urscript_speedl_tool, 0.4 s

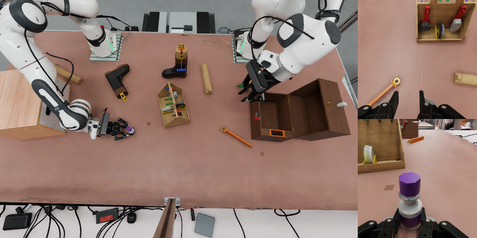R -285 919 236, 91 42 -5, -6 0 -100, 34. L 295 651 333, -36 93 -8, -22 0 97, 36. Camera 936, 0 95 32, 100 0 0

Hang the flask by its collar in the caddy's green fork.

speedl(in_tool([0.004, -0.001, -0.002, 0.00, -0.01, 0.00]), a=5) # right
rq_move(254) # right
speedl(in_tool([0.000, 0.000, 0.000, 0.00, 0.00, 0.00]), a=5) # left
rq_move(153) # left
